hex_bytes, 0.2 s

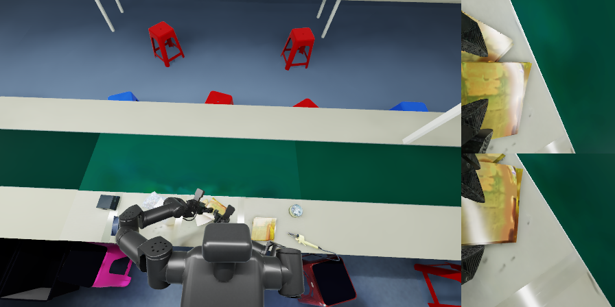R -59 1425 212, -1 90 44, 83 25 -50, 59. L -154 1423 261, 39 89 22, 84 -25 -48, 58. Camera 1469, 0 90 43, 100 0 0

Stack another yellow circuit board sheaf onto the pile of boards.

8048008058008008006077FE8097FE8008008005FD
